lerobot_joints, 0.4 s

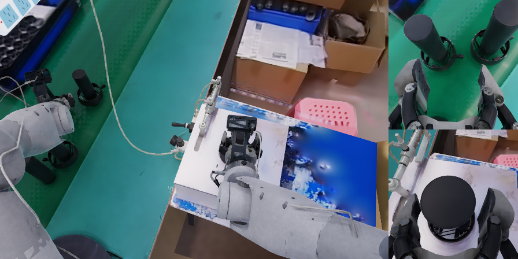R joints 53 -97 -47 -110 104 36 -34, 503 40 245, 89 15 -42, 17 -99 1, 83. L joints 135 49 -74 -87 -77 12 14, 504 666 169, 62 56 -55, 64 -77 -6, 73. Camera 116 56 911, 48 15 -87, 30 -95 0
{"right_j1.pos": 52.6, "right_j2.pos": -97.3, "right_j3.pos": -46.6, "right_j4.pos": -109.6, "right_j5.pos": 103.7, "right_j6.pos": 35.7, "right_j7.pos": -34.0, "right_grip.pos": 66, "left_j1.pos": 134.8, "left_j2.pos": 49.1, "left_j3.pos": -73.6, "left_j4.pos": -86.5, "left_j5.pos": -76.6, "left_j6.pos": 11.7, "left_j7.pos": 13.7, "left_grip.pos": 58}

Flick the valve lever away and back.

{"right_j1.pos": 57.2, "right_j2.pos": -94.1, "right_j3.pos": -43.6, "right_j4.pos": -115.9, "right_j5.pos": 105.8, "right_j6.pos": 36.8, "right_j7.pos": -34.2, "right_grip.pos": 68, "left_j1.pos": 129.3, "left_j2.pos": 52.3, "left_j3.pos": -68.0, "left_j4.pos": -95.1, "left_j5.pos": -63.6, "left_j6.pos": 2.5, "left_j7.pos": 16.6, "left_grip.pos": 24}
